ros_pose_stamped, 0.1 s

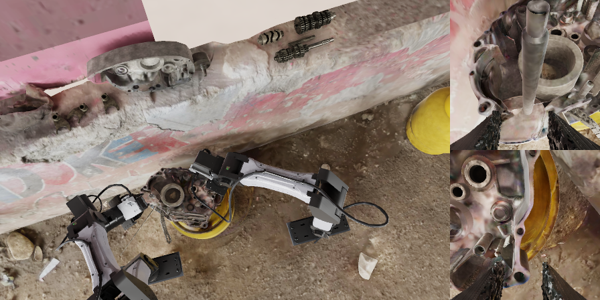R 226 10 118, 15 15 -98, 77 -64 2, 30. L 217 262 128, 38 -69 -62, -92 -32 -22, 37. Camera -10 44 1120, 32 -8 -95, -25 -97 0
right_pose: {position: {x: 0.2259, y: 0.0098, z: 0.1176}, orientation: {x: -0.900, y: -0.424, z: -0.100, w: 0.037}}
right_gripper: {position: 0.0304}
left_pose: {position: {x: 0.2170, y: 0.2623, z: 0.1284}, orientation: {x: 0.703, y: -0.560, z: 0.405, w: 0.166}}
left_gripper: {position: 0.0367}

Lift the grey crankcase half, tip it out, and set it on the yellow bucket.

right_pose: {position: {x: 0.2286, y: 0.0155, z: 0.1039}, orientation: {x: -0.899, y: -0.424, z: -0.099, w: 0.040}}
right_gripper: {position: 0.0300}
left_pose: {position: {x: 0.2223, y: 0.2513, z: 0.1322}, orientation: {x: 0.679, y: -0.545, z: 0.449, w: 0.198}}
left_gripper: {position: 0.0318}
